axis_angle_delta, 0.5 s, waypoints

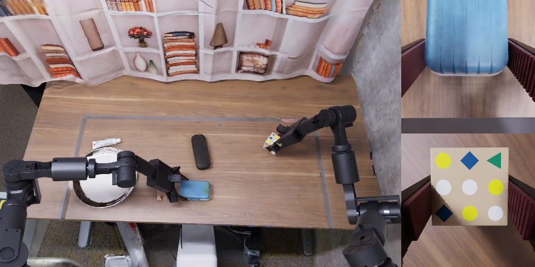R 589 -320 73, 21 26 -94, 80 -61 1, 55. L 399 38 27, 0 -50 -86, -100 2 -1, 73. Camera -41 -15 1340, 47 0 -88, 1 -100 1

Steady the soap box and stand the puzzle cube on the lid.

right position: -10.5 17.1 1.7; rotation: 0.02 0.02 1.00 20.5; gripper: 4.8
left rotation: 0.79 0.57 0.21 0.1; gripper: 6.6
